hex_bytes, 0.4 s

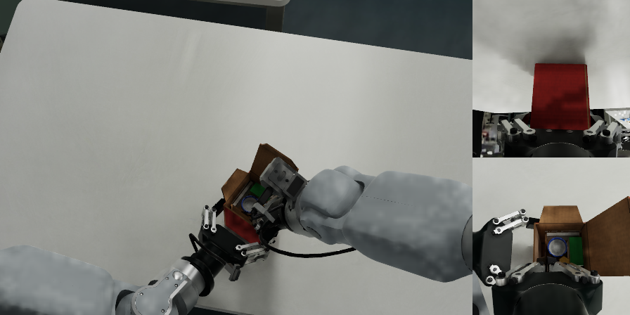R 29 1115 348, -36 91 20, 58 5 81, 2. L 33 1131 369, 54 41 74, -81 1 59, 89. Camera 1204, 0 92 38, 100 0 0

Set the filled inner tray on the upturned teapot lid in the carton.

8018027FF7F68147FDF607FA7FE801800800800000
